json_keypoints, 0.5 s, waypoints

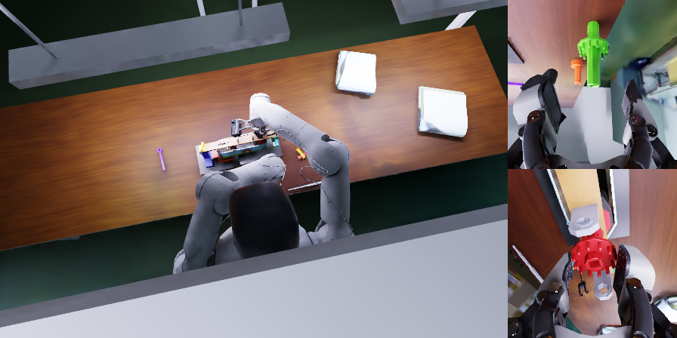R 513 -95 200, 1 -1 -100, 99 -17 1, 44. L 281 25 121, -10 49 -86, -98 -21 0, 64. Camera 63 16 1425, 23 -4 -97, -20 -98 -1
{"right": {"points": [510.9, -94.5, 319.7, 481.0, -89.9, 199.3, 544.1, -100.8, 200.2]}, "left": {"points": [294.0, -33.9, 224.6, 240.5, 16.7, 121.1, 322.4, 34.2, 121.1]}}

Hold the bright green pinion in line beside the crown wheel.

{"right": {"points": [509.8, -94.3, 300.6, 488.0, -89.9, 180.2, 535.5, -100.1, 181.1]}, "left": {"points": [293.9, -34.0, 224.6, 239.7, 16.4, 121.0, 322.8, 34.2, 121.0]}}
